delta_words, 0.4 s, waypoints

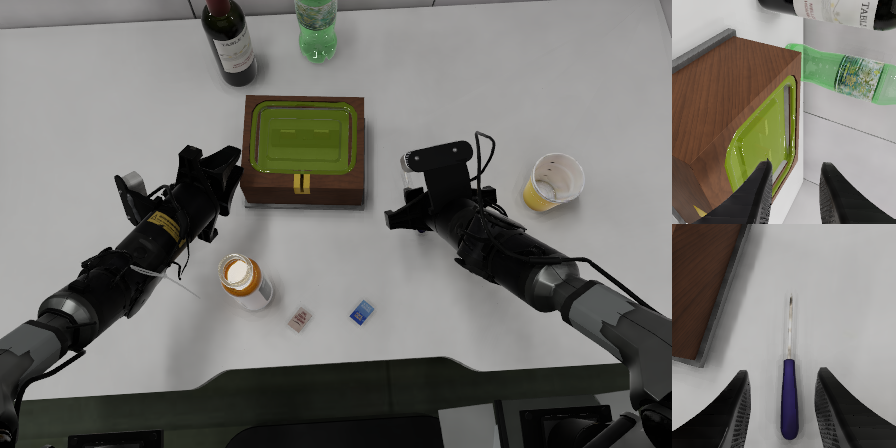R 121 775 254, -20 82 53, 96 6 26, 33. L -137 714 274, 44 42 79, 2 -89 46, 24. Camera 862, 0 97 26, 100 0 0

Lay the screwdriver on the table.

R right 1 down 1 near 2 tipaway 0 open 1
